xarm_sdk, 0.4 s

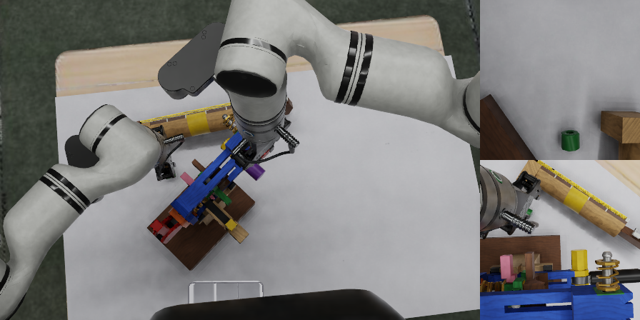R 300 -34 276, -5 -4 -100, 63 -77 0, 18. L 348 120 96, 13 -6 -99, 98 12 13, 31. Camera 147 14 1018, 19 -2 -98, -11 -99 0
right.set_servo_cartesian([300.5, -34.1, 275.9, -180.0, 4.0, 39.3])
right.set_gripper_position(239)
left.set_servo_cartesian([348.3, 120.2, 95.9, 172.8, 4.6, 96.6])
left.set_gripper_position(415)

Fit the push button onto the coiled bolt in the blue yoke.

right.set_servo_cartesian([300.4, -34.2, 275.9, -180.0, 4.1, 39.3])
right.set_gripper_position(0)
left.set_servo_cartesian([349.4, 109.2, 90.0, 172.8, 4.6, 97.0])
left.set_gripper_position(419)
